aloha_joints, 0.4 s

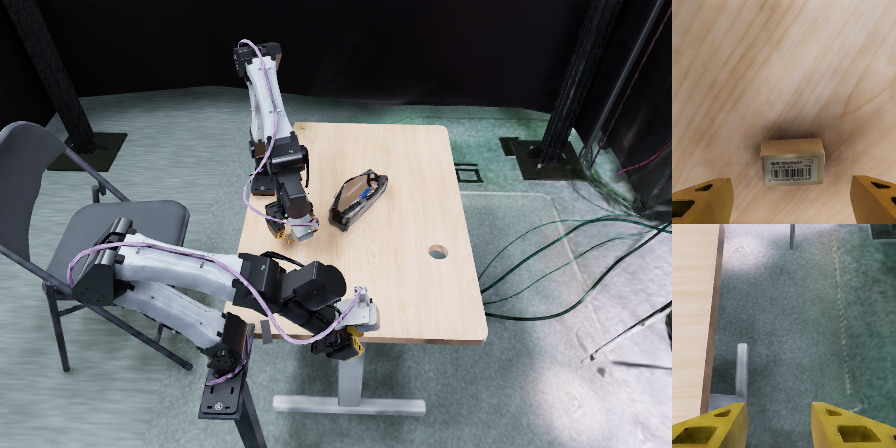R joints -1 50 33 -29 0 0, 265 -312 140, 69 0 -72, -1 -100 -1, 29. L joints -69 95 54 -49 0 -14, 97 60 35, -1 -1 -100, -82 -58 1, 54. Camera 241 -775 953, -2 68 -73, 100 4 0
[-1.202, 1.661, 0.945, -0.853, 0.004, -0.241, 0.57, -0.013, 0.867, 0.568, -0.512, -0.007, 0.001, 0.31]

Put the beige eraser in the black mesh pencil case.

[-1.201, 1.714, 0.908, -0.787, 0.007, -0.240, 0.58, -0.013, 0.867, 0.568, -0.512, -0.007, 0.001, 0.31]
